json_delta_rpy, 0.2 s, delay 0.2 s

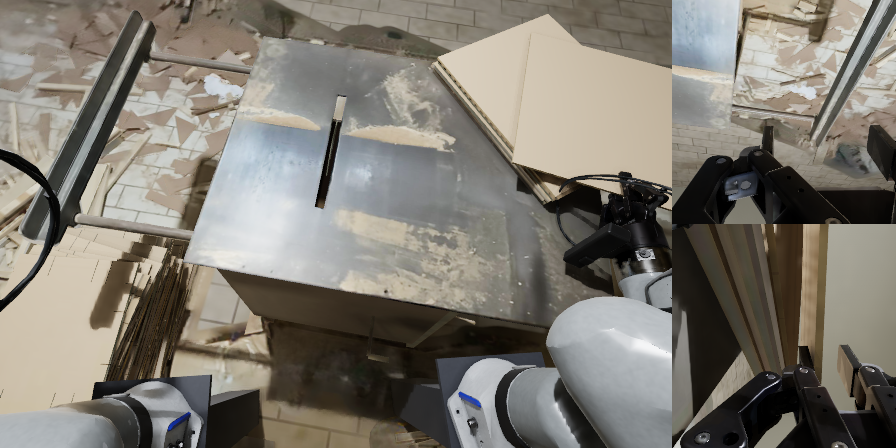R 381 -609 83, 97 -22 -12, 11 -4 99, 24. L 351 361 397, 50 -2 -87, 2 100 -1, 70. Camera 76 2 676, 38 -5 -92, -6 -100 3

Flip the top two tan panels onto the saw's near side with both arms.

{"right": {"position": {"x": -0.6, "y": 0.2, "z": 15.4}, "rotation": {"roll": -0.4, "pitch": -1.0, "yaw": 0.1}, "grip": 0.00}, "left": {"position": {"x": 7.6, "y": -14.3, "z": -11.3}, "rotation": {"roll": -7.0, "pitch": 2.3, "yaw": -2.8}, "grip": 0.80}}
